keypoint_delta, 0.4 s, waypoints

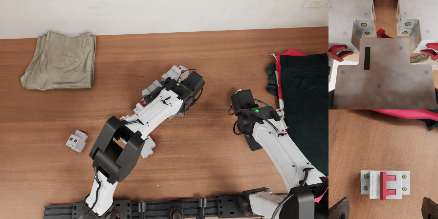R 316 800 219, 48 87 11, 25 -1 -97, 71. L -49 791 378, -52 66 54, -72 0 -69, 76. Camera 904, -1 93 36, 100 1 0

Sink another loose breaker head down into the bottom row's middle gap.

R500500500501500496499500504 L498514500503493508484491495
